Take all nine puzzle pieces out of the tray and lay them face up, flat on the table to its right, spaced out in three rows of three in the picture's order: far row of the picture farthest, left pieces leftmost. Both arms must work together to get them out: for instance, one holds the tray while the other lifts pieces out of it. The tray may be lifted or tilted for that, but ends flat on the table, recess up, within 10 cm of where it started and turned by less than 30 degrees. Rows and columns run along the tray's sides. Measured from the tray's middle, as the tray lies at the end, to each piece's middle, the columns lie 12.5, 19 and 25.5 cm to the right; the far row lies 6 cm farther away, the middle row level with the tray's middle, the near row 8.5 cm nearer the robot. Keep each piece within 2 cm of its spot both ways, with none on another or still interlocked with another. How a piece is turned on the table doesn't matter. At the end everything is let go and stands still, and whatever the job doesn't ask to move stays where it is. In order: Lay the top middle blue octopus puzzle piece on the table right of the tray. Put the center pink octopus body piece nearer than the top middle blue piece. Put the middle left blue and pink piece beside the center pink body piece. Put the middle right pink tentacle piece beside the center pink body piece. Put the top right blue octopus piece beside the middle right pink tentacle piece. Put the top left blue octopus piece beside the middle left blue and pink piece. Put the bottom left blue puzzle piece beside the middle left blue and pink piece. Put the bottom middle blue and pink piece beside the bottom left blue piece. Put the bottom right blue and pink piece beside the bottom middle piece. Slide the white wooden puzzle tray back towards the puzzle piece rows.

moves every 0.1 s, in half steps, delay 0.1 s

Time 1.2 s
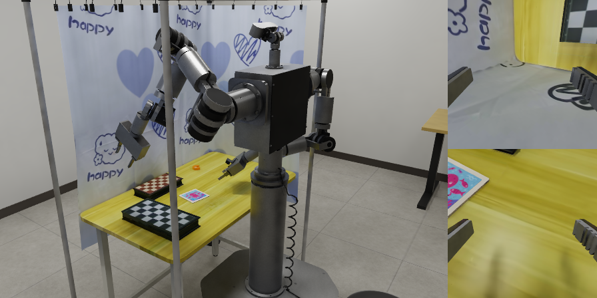C520 R489704716425564518524501597078e611655714 L394648630455582535566557452078e463535616

R479492480495500502500e481500497
hold
R502502505
R502500505
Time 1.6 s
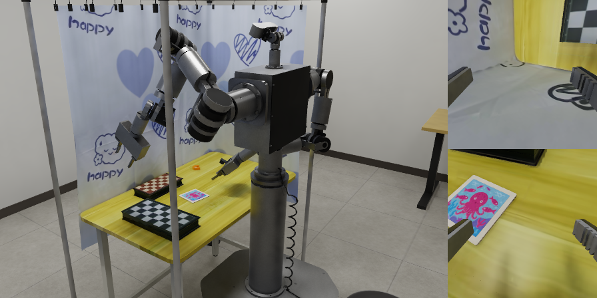C520 R486703712425564515524505597077e606655713 L394648630455582535566557452078e463535616

R502502505
hold
hold
hold
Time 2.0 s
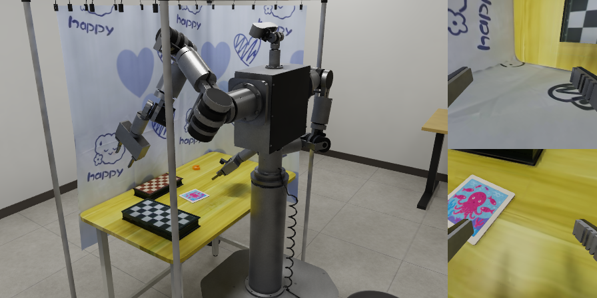C520 R486703713425564516524505597077e606655713 L394648630455582535566557452078e463535616

hold
R496498495498498499500e496500503
R484494478495494502500e486500509
R470490457494490503500e475500514
R460486439492484503500e459498519
R454484424487480502500e449496525
